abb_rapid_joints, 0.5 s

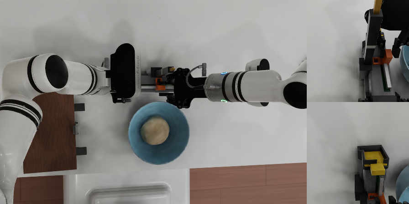R joints 49 105 48 58 -99 54 121, 331 3 89, 0 50 -87, -100 -2 -1, 20. L joints -46 -103 139 35 -113 -50 97, 342 82 45, 1 -54 -84, -100 -2 0, 44. Camera 303 205 854, 0 -22 -98, 1 -98 22
T_ROB_R: MoveAbsJ [49.0,105.4,47.8,57.9,-99.1,53.8,121.3], vmax, fine, tool0;
T_ROB_R: g_MoveTo 19.6;
T_ROB_L: MoveAbsJ [-45.6,-102.6,139.1,35.2,-112.6,-50.3,96.6], vmax, fine, tool0;
T_ROB_L: g_MoveTo 44.0;

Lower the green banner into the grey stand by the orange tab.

T_ROB_R: MoveAbsJ [48.7,99.7,56.6,52.5,-86.4,61.0,105.9], vmax, fine, tool0;
T_ROB_R: g_MoveTo 27.2;
T_ROB_L: g_MoveTo 0.0;
